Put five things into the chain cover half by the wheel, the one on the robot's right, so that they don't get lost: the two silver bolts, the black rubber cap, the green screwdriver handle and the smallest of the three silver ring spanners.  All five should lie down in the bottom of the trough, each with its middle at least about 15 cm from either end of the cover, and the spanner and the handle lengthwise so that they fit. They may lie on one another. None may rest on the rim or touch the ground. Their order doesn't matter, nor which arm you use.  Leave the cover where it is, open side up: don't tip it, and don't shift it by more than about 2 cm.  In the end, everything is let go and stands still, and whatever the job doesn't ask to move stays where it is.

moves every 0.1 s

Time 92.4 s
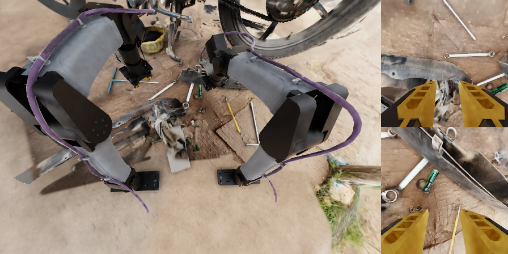C570 R529611350504589545590477538050 L447598340483598515572502570035

R459510488509545528500
R471513494509536522500
R480516499509527517500
R490517504509518512500
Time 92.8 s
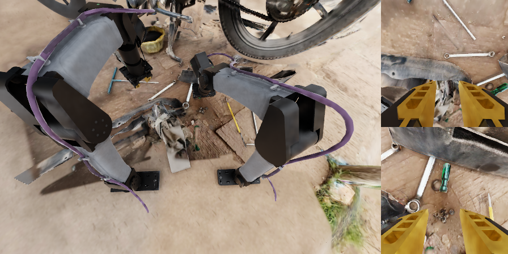C570 R519621344503589545599493508050 L447598340483598515572502570035

R496517509508513509500
R498511512508510506500
R498509512507507505500
R499506511506505503500
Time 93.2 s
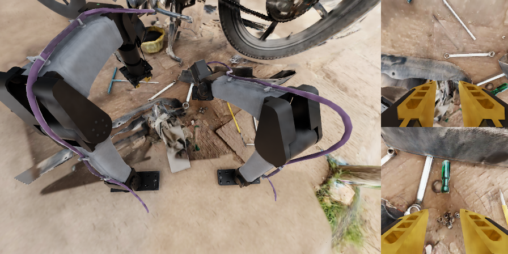C570 R518625344501588548600499499050 L447598340483598515572502570035

R499505508504503501500
R500503507503502500500
R500503506502502500500
R501503505
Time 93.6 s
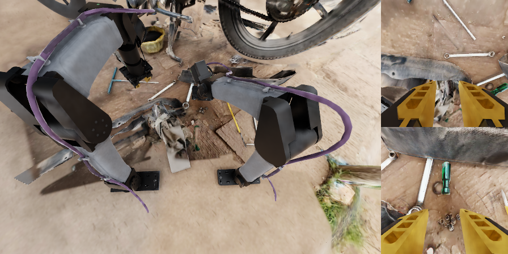C570 R518625345501587550600501497050 L447598340483598515572502570035

R501503505
R501503505
R501503505
R501503505
R501503505
R501503505
R501502505
